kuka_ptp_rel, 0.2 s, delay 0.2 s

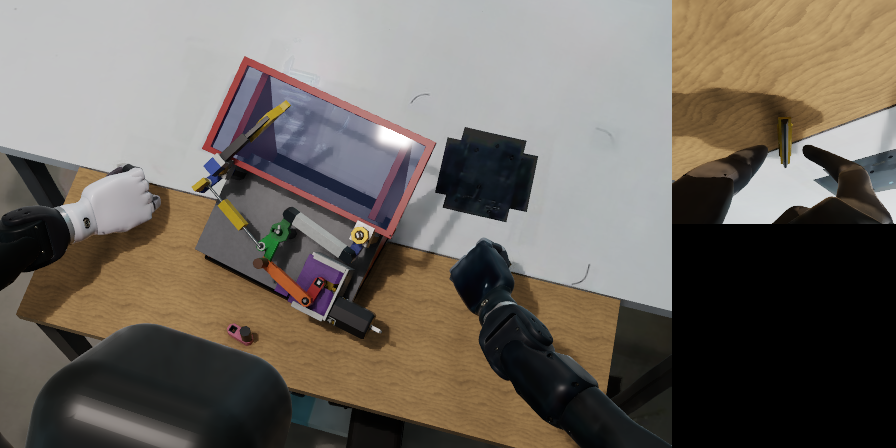R joints -59 -49 80 0 -52 10 17, 515 -200 34, 44 -22 -87, 50 87 3, 26, tips 1 90 168, 1 138 181, -12 97 120, -32 101 120, -51 103 119. L joints -36 64 -55 5 76 -8 6, 486 348 20, 54 35 -76, 53 -85 -1, 31, tips -13 107 156, -14 161 161, 5 116 106, 20 117 104, 41 119 105. Camera -16 -147 1315, 39 13 -91, 31 -95 0

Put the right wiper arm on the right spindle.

R: PTP_REL {A1 0.20, A2 0.07, A3 -0.20, A4 0.08, A5 -0.09, A6 -0.27, A7 0.15}
R: GRIP(32.0)
L: PTP_REL {A1 -0.08, A2 0.04, A3 -0.19, A4 0.00, A5 -0.06, A6 0.12, A7 0.02}
L: GRIP(28.2)
